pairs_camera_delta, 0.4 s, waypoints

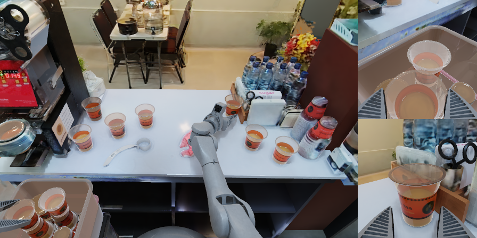R 251 -31 1129, 52 -28 81, 82 41 -39, 75. L -579 342 814, 50 12 86, 73 48 -49, 98. Camera 787, 2 -73 -68

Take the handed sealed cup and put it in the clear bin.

R: position x=+10 y=-6 z=+14 rotation rx=+0.0 ry=+0.1 rz=-0.1 grip=-1 | L: position x=+0 y=+2 z=+3 rotation rx=+0.3 ry=+0.1 rz=+0.2 grip=-3
